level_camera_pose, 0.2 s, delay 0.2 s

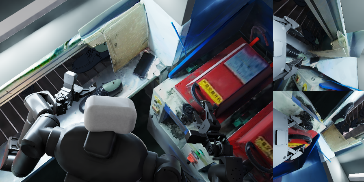R 279 1222 406, -19 46 87, 32 -81 49, 67. L -246 1288 572, 31 59 75, 92 1 -40, 92. Camera 1530, 0 93 37, 100 0 0
R570806351481546587532419549067 L438822393531559575592501460092

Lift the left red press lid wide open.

R581813354481548586531420551066
